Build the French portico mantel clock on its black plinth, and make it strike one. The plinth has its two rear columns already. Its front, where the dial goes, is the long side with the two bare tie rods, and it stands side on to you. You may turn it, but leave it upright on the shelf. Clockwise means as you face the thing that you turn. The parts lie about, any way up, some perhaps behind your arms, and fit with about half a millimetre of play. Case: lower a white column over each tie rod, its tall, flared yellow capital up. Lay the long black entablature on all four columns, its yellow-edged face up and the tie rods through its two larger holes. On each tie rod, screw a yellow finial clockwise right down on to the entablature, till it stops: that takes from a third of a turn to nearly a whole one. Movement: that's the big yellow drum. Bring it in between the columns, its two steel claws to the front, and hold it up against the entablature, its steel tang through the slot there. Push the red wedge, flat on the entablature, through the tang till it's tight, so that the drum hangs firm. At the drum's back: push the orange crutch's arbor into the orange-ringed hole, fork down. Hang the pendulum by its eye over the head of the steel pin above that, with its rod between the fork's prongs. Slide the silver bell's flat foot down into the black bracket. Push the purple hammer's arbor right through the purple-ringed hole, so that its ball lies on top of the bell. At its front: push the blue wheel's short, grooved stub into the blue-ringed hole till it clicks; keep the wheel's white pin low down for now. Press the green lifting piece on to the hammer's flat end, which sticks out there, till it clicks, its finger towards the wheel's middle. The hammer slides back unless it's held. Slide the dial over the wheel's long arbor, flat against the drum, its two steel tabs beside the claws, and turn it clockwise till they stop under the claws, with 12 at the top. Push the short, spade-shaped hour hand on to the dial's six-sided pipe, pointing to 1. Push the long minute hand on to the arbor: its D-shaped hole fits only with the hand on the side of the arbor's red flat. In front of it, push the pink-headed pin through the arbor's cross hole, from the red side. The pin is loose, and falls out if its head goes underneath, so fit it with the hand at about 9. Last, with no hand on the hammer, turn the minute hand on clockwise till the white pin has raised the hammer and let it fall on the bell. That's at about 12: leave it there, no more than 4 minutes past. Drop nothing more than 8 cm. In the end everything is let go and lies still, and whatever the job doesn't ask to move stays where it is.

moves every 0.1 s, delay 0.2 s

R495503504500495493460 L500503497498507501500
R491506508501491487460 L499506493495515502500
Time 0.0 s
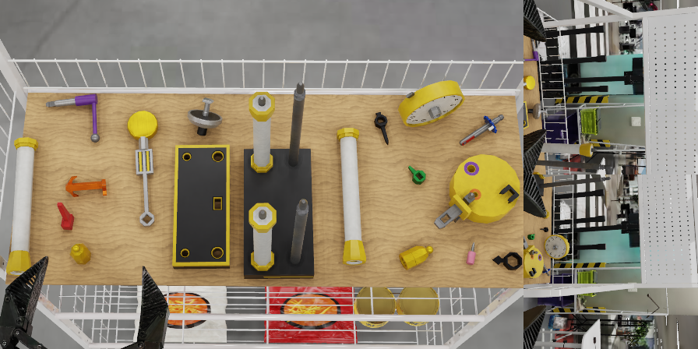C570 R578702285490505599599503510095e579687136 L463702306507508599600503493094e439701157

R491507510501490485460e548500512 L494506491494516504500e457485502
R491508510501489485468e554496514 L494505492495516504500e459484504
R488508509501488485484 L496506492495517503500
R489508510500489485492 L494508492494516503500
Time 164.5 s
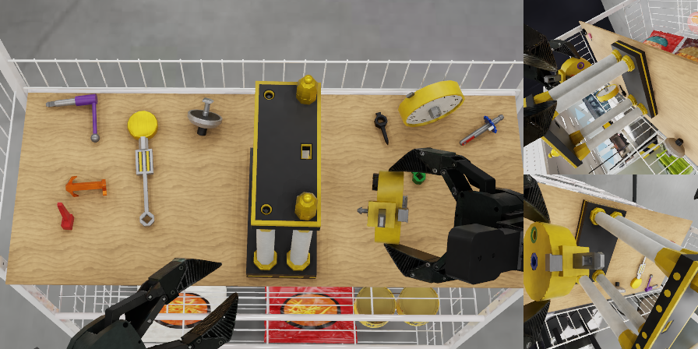C570 R536730327431562538503450587082e623665232 L494716299572527564455447572036e414697178

R495497506490499504490e487506511 L474495501492495495500
R497497507490500503490e486506511 L477494499492496495500e519508490
R494500503485499505490 L471494496488496491500e533514489
R495497505491499504490 L476494500493496494500
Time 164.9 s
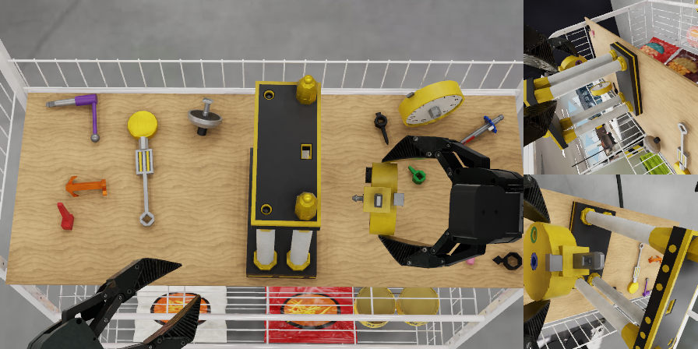C570 R534730328428565526503466594082e618666237 L484715298571530563447463577036e420699173

R497497506491500503490 L475494501492496495500
R494499503485499505490 L470494498488495492500e528511504
R494497505490499504490 L477492501493495494500e528511505
R493497506492500503490 L477493501493496494500
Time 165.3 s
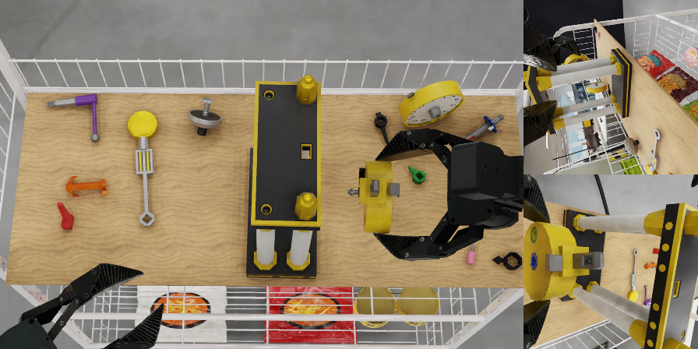C570 R532731328424564512502484599082e611667242 L474714296572533562441482578036e429703171

R486497503489499504490 L469493499488496492500
R487497503493499503490 L475494501492496495500e513506513
R486498505 L492494502e518506508
R480498502 L501497501
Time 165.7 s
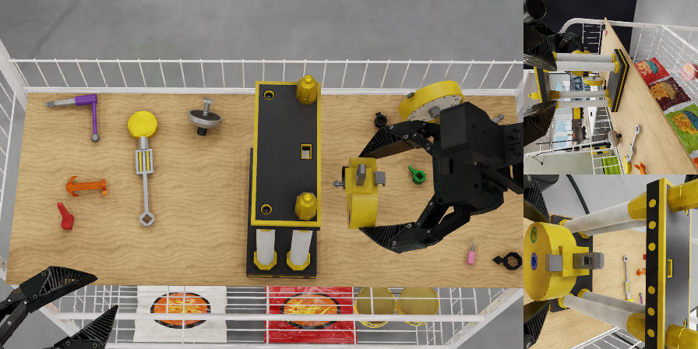C570 R527731328422562501501499600082e602668248 L463712295571535561435499576036e435706174

R475497500 L500497502
R480498500 L500498501
R484498500
R487498500 Le507502503
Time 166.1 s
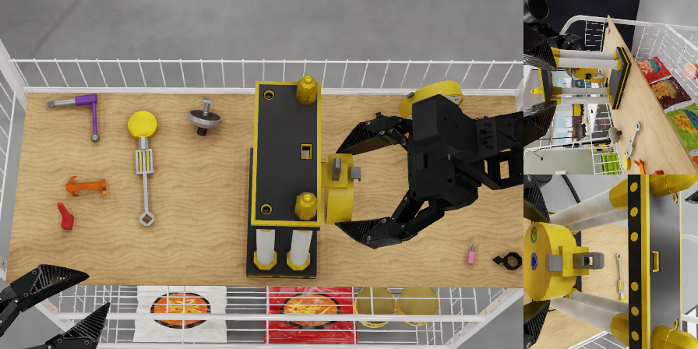C570 R520731329422562501502500600082e598668250 L462712295571534562434500575036e439707176

R489498500 Le507502503
R491498500 L501497502
R492498500 L500498502
R491498500
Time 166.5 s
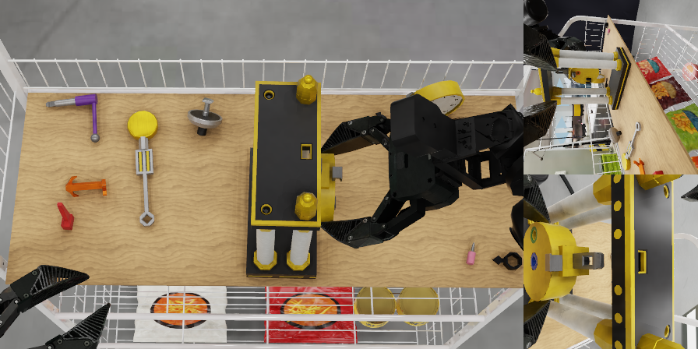C570 R516731329422562501502500600082e596668250 L462712295571534562434500575036e441707176

R490498500
R493498500
R497498500
hold
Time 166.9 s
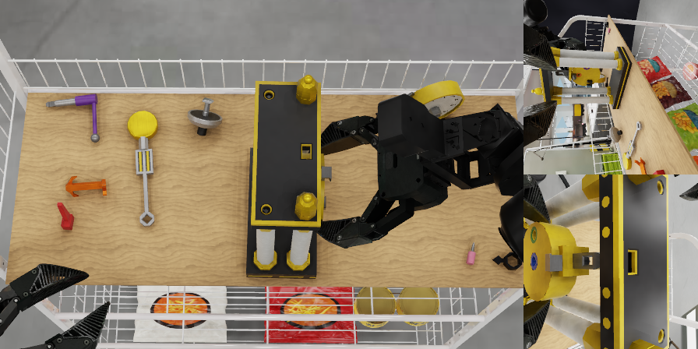C570 R513731329421562501501500600082e595668251 L462711295571534562434500575036e441707177

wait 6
R499498500
R499497500
R499495500
R500493500
R501493501
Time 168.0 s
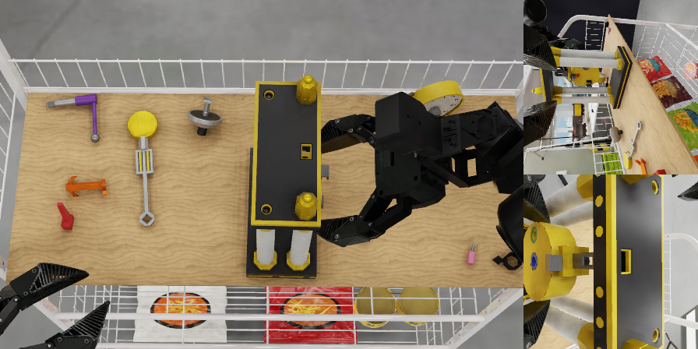C570 R512730329421562501501500600082e594668251 L462711295571534562434500575036e441708177

R501493501
R500492501
R500492501
R500492501
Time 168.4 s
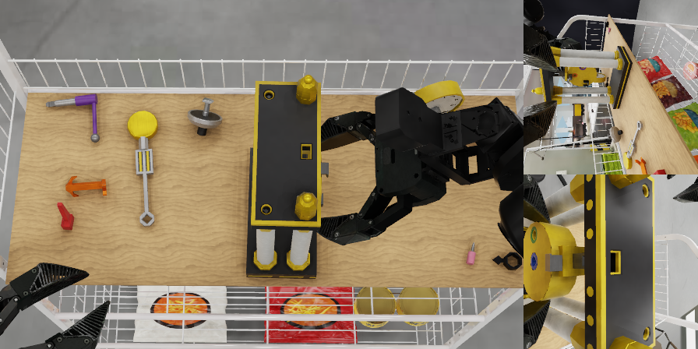C570 R512727329422562501501500600082e595667251 L462711295571534562434500575036e441708177

R499491500
R499491500
R499491500
R499491500
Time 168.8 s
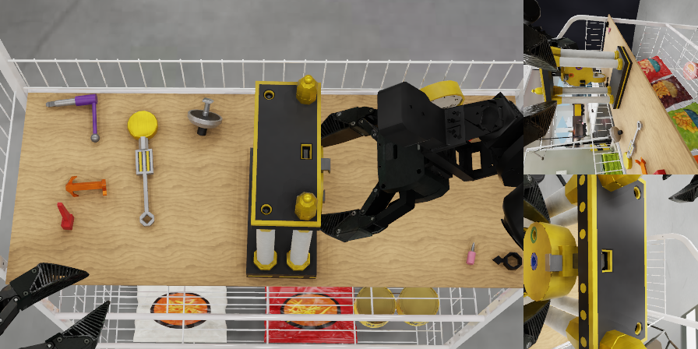C570 R512725329422562501501500600082e596666251 L462711295571534562434500575036e441708177

R499492500
R499492500
R499491500
R499491500
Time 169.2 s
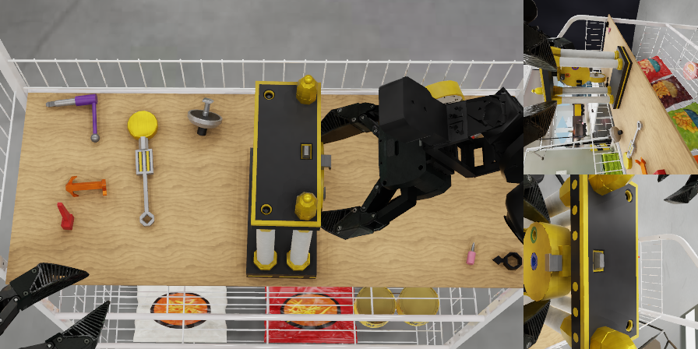C570 R512723329422562501501500600082e597665252 L462711295571534562434500575036e441708177

R499491500
R499491500
R499492500
R499494500
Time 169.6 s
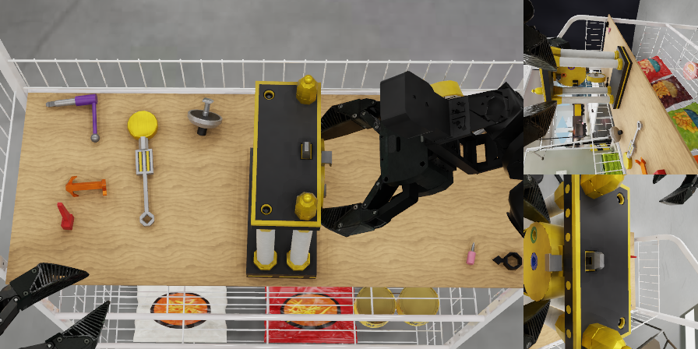C570 R512720329422562501501500600082e598664252 L462711295571534562434500575036e441708177

R499495500
R500500500
R500500500500500500490
hold
